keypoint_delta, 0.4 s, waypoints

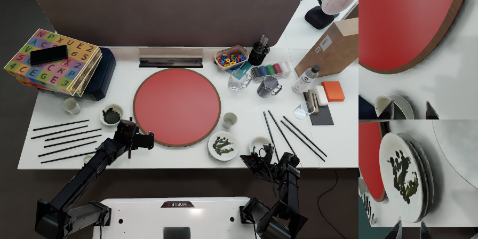R 293 952 225, -59 61 52, 47 79 -39, 16. L -177 903 319, 12 83 54, -7 55 -83, 26. Camera 1024, 1 92 39, 100 -1 0

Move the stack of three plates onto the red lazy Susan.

R500442473493493499497501496 L500500500500502497500497504
